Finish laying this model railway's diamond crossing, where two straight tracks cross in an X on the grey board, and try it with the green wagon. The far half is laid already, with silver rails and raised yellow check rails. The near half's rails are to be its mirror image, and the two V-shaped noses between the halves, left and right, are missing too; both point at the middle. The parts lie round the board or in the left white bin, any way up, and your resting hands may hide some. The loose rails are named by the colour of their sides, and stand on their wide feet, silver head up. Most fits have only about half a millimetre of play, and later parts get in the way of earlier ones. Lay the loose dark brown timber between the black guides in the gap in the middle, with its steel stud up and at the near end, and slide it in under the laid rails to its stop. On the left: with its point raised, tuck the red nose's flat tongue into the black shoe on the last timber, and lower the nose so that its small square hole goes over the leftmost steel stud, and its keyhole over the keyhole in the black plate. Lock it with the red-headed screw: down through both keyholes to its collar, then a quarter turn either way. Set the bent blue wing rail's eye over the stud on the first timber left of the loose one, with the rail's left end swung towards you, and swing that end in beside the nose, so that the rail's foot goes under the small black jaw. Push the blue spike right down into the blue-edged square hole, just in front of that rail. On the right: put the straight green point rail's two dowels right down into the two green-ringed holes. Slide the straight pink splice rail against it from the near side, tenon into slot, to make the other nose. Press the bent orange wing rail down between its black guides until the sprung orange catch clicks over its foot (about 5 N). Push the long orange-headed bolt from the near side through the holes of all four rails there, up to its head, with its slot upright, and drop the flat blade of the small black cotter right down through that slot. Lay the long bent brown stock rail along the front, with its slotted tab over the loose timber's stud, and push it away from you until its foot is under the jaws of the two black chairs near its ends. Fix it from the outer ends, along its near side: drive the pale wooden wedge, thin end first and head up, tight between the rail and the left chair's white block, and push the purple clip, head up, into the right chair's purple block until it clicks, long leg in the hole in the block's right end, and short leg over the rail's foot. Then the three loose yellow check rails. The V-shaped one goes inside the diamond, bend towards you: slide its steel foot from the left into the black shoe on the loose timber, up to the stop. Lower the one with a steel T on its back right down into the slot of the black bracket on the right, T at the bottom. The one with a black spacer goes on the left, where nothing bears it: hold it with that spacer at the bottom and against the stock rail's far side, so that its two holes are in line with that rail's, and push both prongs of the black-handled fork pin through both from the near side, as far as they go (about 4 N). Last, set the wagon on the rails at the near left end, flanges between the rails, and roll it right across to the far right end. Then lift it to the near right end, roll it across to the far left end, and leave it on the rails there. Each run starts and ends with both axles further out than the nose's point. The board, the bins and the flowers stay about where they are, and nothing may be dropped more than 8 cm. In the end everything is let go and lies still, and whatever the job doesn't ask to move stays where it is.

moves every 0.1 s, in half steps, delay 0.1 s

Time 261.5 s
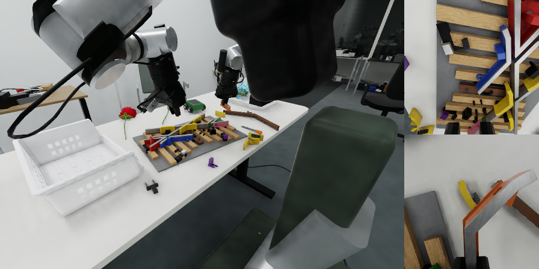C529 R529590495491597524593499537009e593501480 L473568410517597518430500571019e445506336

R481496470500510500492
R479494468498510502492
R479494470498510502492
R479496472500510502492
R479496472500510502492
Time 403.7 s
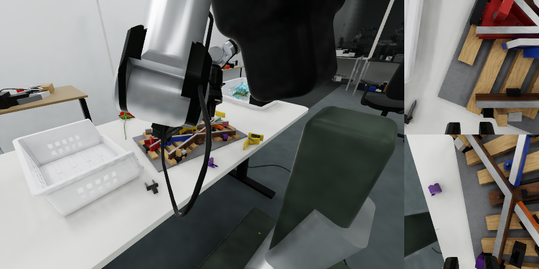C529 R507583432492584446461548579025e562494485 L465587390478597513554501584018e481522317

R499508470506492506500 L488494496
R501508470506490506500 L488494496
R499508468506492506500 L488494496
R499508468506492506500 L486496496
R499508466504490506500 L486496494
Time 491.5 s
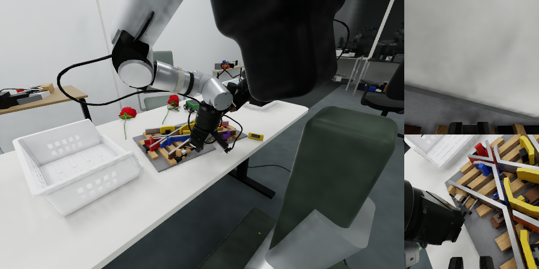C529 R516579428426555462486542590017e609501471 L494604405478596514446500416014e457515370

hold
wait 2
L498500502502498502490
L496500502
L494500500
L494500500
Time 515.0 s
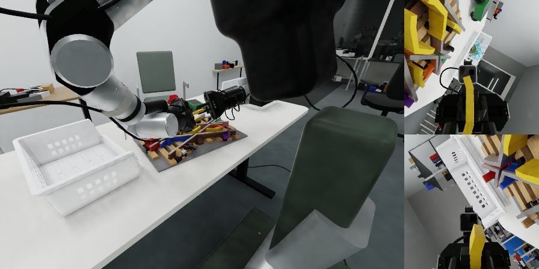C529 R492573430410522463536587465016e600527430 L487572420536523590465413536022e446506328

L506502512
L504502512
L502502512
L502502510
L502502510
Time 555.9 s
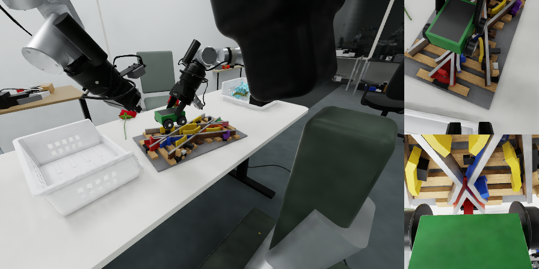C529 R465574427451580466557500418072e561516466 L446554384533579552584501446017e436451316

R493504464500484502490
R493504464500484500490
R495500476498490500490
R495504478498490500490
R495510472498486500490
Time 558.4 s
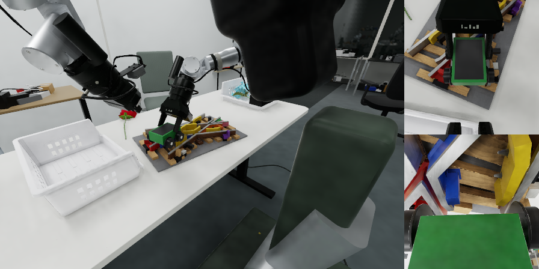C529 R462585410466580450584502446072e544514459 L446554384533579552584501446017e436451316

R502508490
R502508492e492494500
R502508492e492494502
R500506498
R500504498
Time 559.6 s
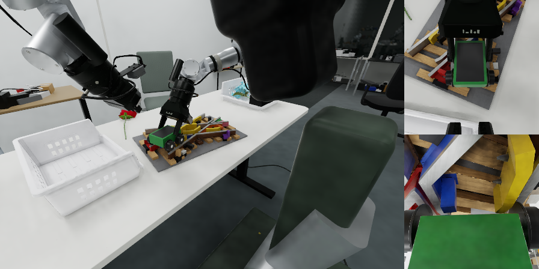C529 R462588409466579449584501446072e543514458 L446554384533579552584501446017e436451316

hold
hold
R500504500502500498507
R498506500506500496500
R498506500
R498506498
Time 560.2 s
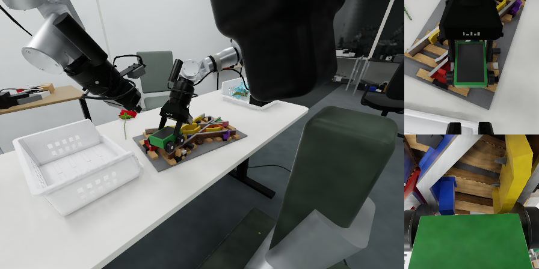C529 R462589409468581451584501446072e542513458 L446554384533579552584501446017e436451316

R500508500
R500508500
R500508502
R500504502
R502504504
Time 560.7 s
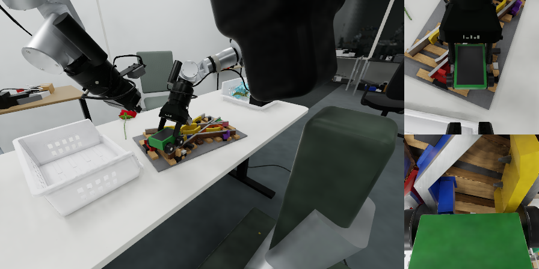C529 R461590408468581451584501446072e541514457 L446554384533579552584501446017e436451316

R502504506
R502504506
R502504504
R502504504
R502504504
R506504510
R510504516
R517504526
R519504530
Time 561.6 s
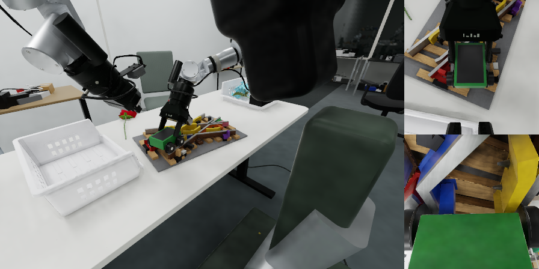C529 R462590410468581451584501446072e542514457 L446554384533579552584501446017e436451316

R515508522
R515508522
R519506528
R519508528
R519508528
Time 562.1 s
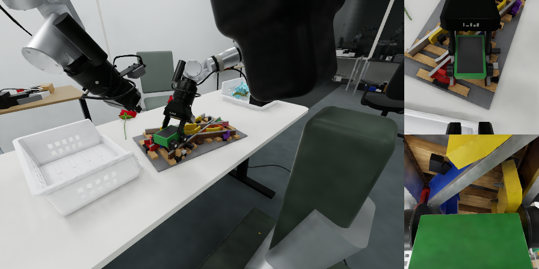C529 R465590414467581450584501446072e545514461 L446554384533579552584501446017e436451316

R521506530
R519506528
R517508528
R519506530
R519506528
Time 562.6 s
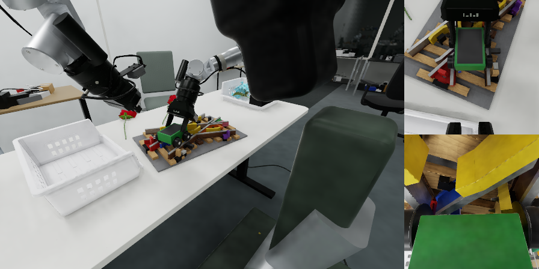C529 R468590419467580450584501446072e549513464 L446554384533579552584501446017e436451316

R519508528
R521508530
R519506526
R519506528
R521506530
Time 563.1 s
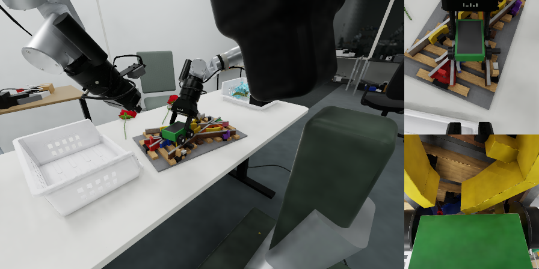C529 R472590425467581451584501446072e552513467 L446554384533579552584501446017e436451316

R519506526
R519506526
R521506528
R519508524
R519508524
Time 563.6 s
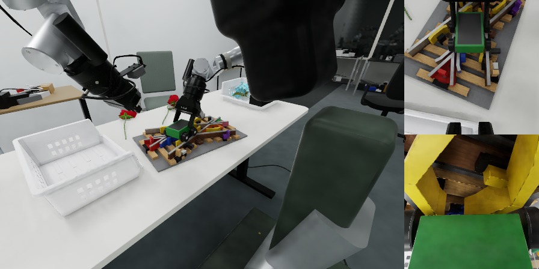C529 R475590430467581451584501446072e556512469 L446554384533579552584501446017e436451316

R521506530
R519506528
R519506526
R521506528
R519506526
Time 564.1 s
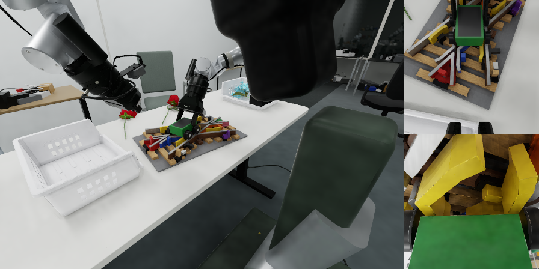C529 R478590435467581451584501446072e558511471 L446554384533579552584501446017e436451316

R519506526
R521506528
R519506526
R519506526
R521506528
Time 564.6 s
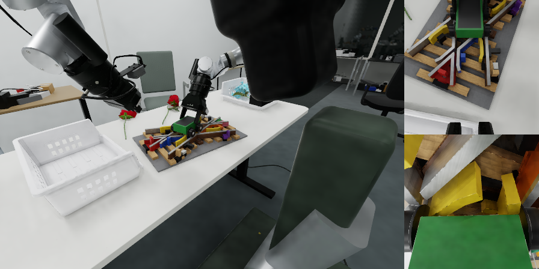C529 R481590440467581451584501446072e561511473 L446554384533579552584501446017e436451316

R519506526
R519506526
R521506528
R519506524
R519506524
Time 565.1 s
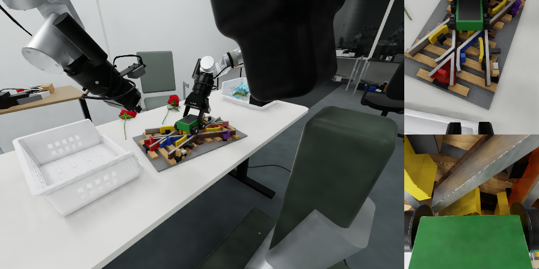C529 R485590445467581451584501446072e564510474 L446554384533579552584501446017e436451316

R521506528
R519508526
R519508526
R521508528
R519506528
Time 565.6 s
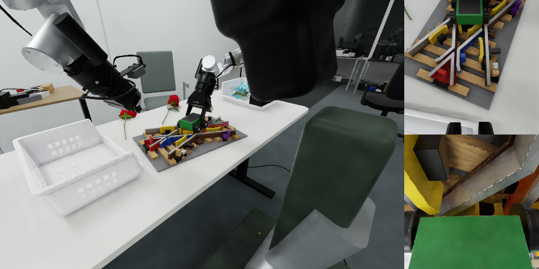C529 R488590449467580450584501446072e566509475 L446554384533579552584501446017e436451316

R521506528
R523506529
R519506526
R519506526
R521506528
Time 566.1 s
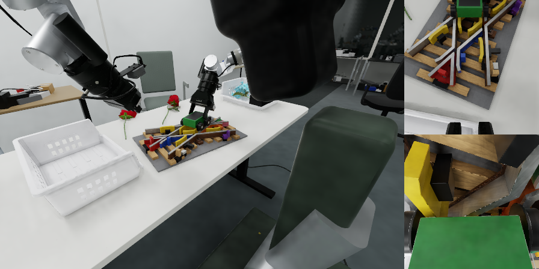C529 R491590455467581451584501446072e569508477 L446554384533579552584501446017e436451316

R519506526
R519506526
R521506528
R519506526
R519506526
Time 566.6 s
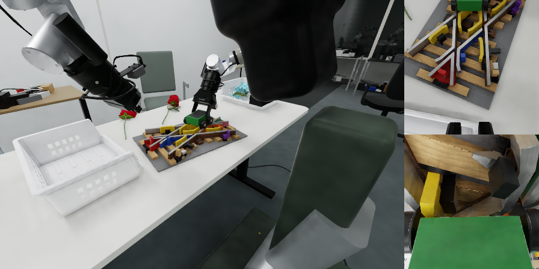C529 R494590460467581450584501446072e570507478 L446554384533579552584501446017e436451316

R521506528
R519506526
R519506526
R521506528
R519506526
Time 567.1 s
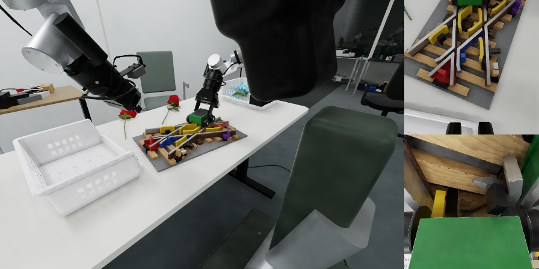C529 R497590465467580450584501446072e572507478 L446554384533579552584501446017e436451316

R519506526
R519506528
R519506526
R517504524
R517504524
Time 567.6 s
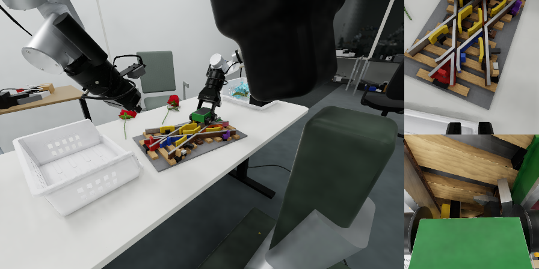C529 R501591470468581450584501446072e572506479 L446554384533579552584501446017e436451316

R517504524
R514504520
R512504518
R512504516
R512506516
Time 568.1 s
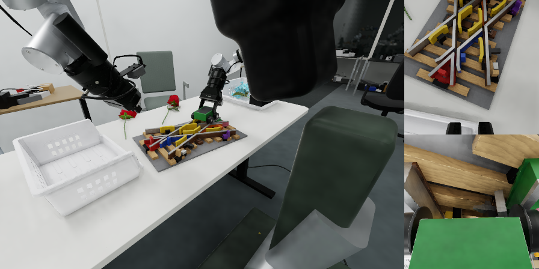C529 R503591473468581450584501446072e573506479 L446554384533579552584501446017e436451316

R512506516
R512506516
R510506514
R510506512
R510506514
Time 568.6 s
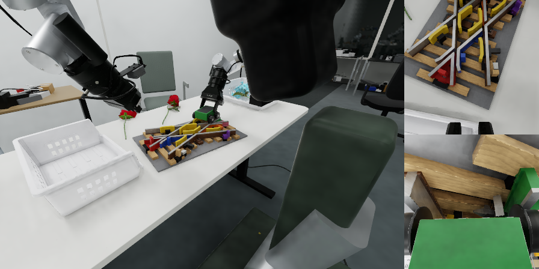C529 R504591475467580450584501446072e573505479 L446554384533579552584501446017e436451316

R512506516
R510506514
R510506514
R512506516
R512506516
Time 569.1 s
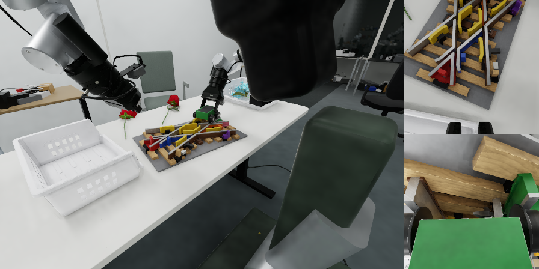C529 R505591477467580450584501446072e573505480 L446554384533579552584501446017e436451316

R512506516
R512506518
R512506516
R510506512
R508506510
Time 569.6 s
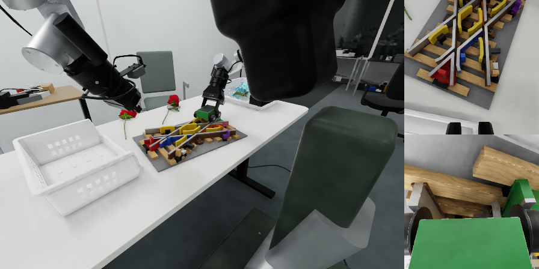C529 R506591478467580450584501446072e572505480 L446554384533579552584501446017e436451316

R508506510
R508506510
R500500500500500500500
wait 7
R502500504
R504502506
R504502508
R504500504
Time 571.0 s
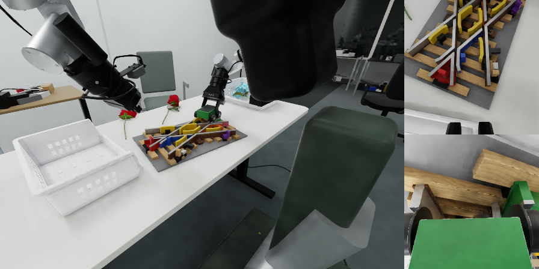C529 R506591479467580450584501446072e572505480 L446554384533579552584501446017e436451316

R502502504
R502502504
hold
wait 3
R502480502500500500490
R502458502
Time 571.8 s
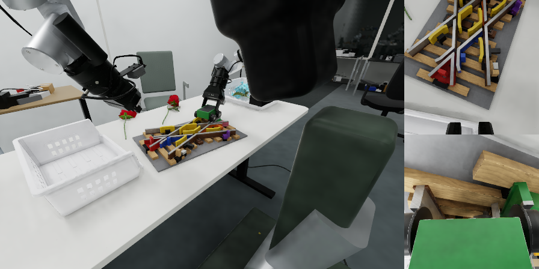C529 R507590479467580450584501446072e574504480 L446554384533579552584501446017e436451316

R508444490500512502490
R514444480500526502490
R525466475500522500490
R525482477500516500490
R519486478500514500490
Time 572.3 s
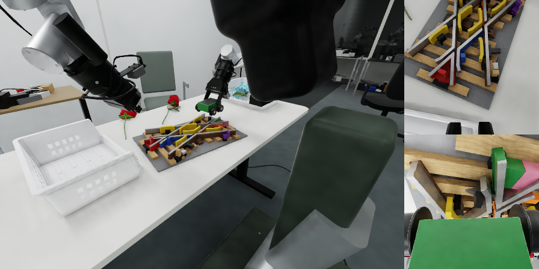C529 R509580475460580456575501434072e588499483 L446554384533579552584501446017e436451316

R517486478500514500490
R516488482498510500490
R518492480498510500490
R515494478500514500490
R517494472498514500490
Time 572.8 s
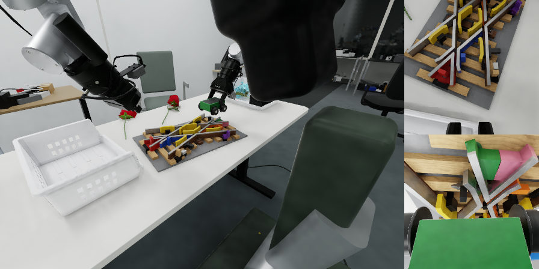C529 R513578471454580462566501425072e598495482 L446554384533579552584501446017e436451316

R519494472498512500490
R519494474498512502490
R519496474498514502490e532494487
R519500472498514500490
R517500472498512500490
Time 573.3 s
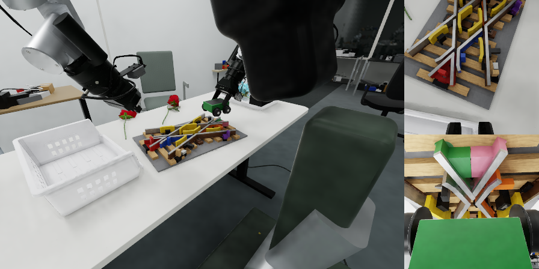C529 R517577465449580468555501416072e605492480 L446554384533579552584501446017e436451316

R517500472500512500490
R517500472500514500490
R512498480498506500490
R512502482498508500490
R512504480500514502490
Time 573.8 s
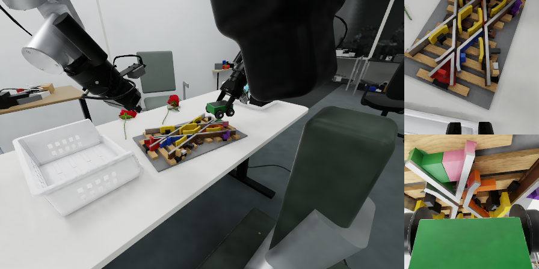C529 R521578460446580474546501411072e611491477 L446554384533579552584501446017e436451316

R513506470498514502490
R511506470496514502490
R509504474496512502490
R509506476496512500490
R506508480498514500490
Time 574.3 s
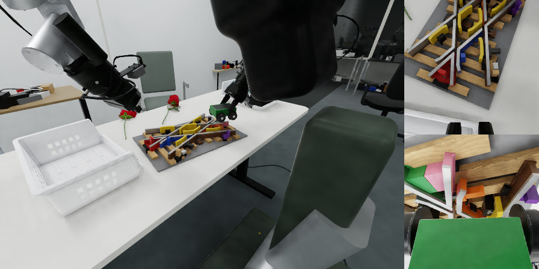C529 R525580456443580481534502406072e617495471 L446554384533579552584501446017e436451316

R504508482498512502490
R504508482496510502490
R502506486498510502490
R502504488498510502490
R502504486498508502490
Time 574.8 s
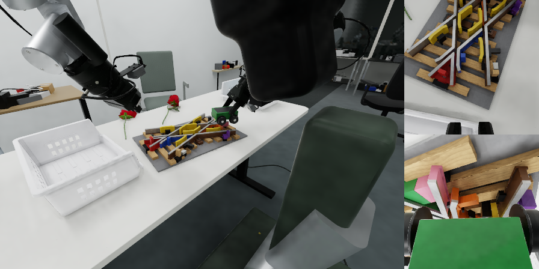C529 R526583453441580486525502403072e621499463 L446554384533579552584501446017e436451316

R500502488
R496502492
R494504496
R496504498
R494504496
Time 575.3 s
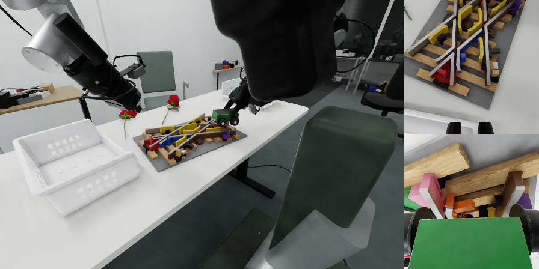C529 R527585452441580488522501402072e622501459 L446554384533579552584501446017e436451316

R494504496
R494504496
R494504498
R494504498
R494504498
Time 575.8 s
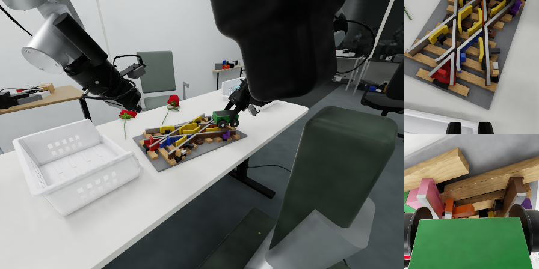C529 R527587452441580488522501403072e621502459 L446554384533579552584501446017e436451316

R494504496
R494504496
R494504498
R494500498
R494496498
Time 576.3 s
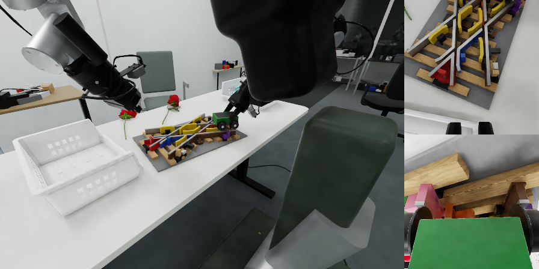C529 R527589452441580488522501402072e621503459 L446554384533579552584501446017e436451316

R494496496
R494496496
R494496498
R496496498
R498496498
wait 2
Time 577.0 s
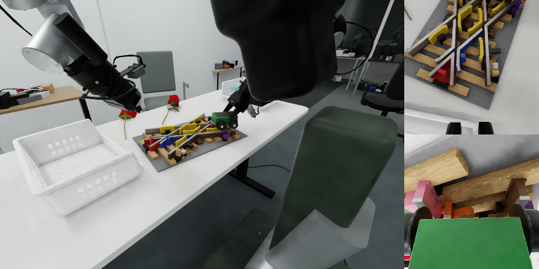C529 R526589452440579487522501403072e620503459 L446554384533579552584501446017e436451316

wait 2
R500504500500502500507
R500506500
R500508500
R500508500
R500510500
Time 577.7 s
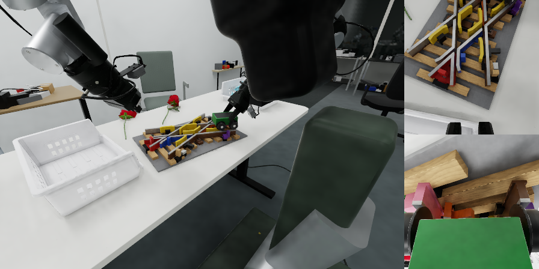C529 R527589452440579488521501402072e620504458 L446554384533579552584501446017e436451316

R498508500
R498506500
hold
hold
hold
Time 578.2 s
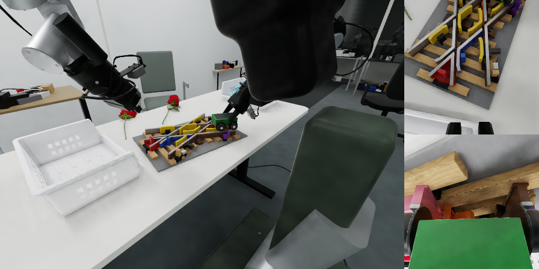C529 R526590452440579488521501402072e620504458 L446554384533579552584501446017e436451316

hold
hold
R504502500
R504502500
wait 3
R496502498
R488502496
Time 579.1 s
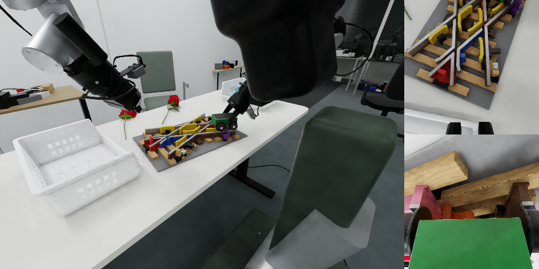C529 R526590451440579488521501402072e620505458 L446554384533579552584501446017e436451316

R478502495
R472502493
R476502495
R476502495
R474502495
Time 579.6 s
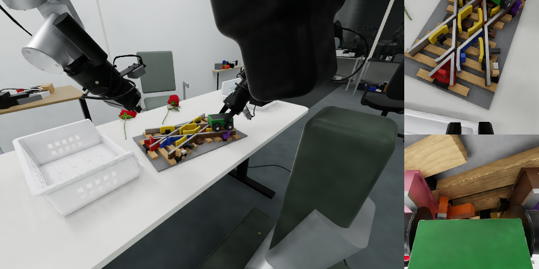C529 R521591450440579488522502402072e617508456 L446554384533579552584501446017e436451316

R478500495
R478500495
R474500495
R476500495
R476500495
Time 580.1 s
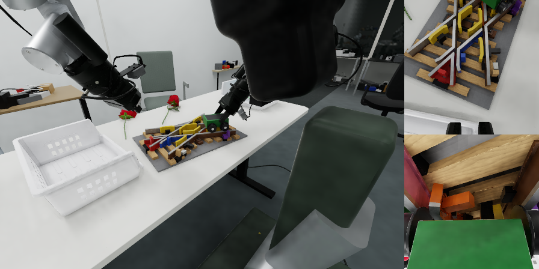C529 R515591449440579488522502402072e613512455 L446554384533579552584501446017e436451316

R472502495
R476502495
R476502495
R474502495e476512505
R478502495e480508506
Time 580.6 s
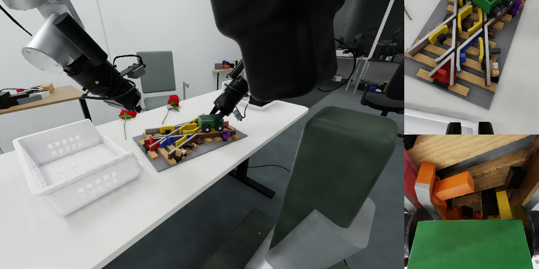C529 R508591448440579488521501402072e608516454 L446554384533579552584501446017e436451316

R478502497
R474502495
R478500495
R480500494
R474502495
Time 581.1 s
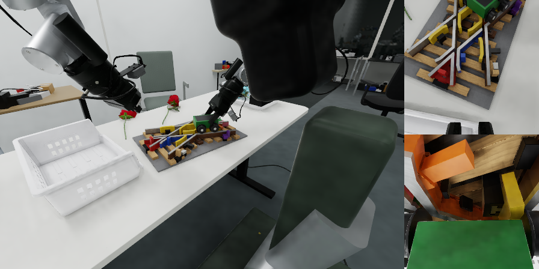C529 R503591447440579488522502402073e603518454 L446554384533579552584501446017e436451316

R476502495
R476502495
R474502495
R478502495
R480502494
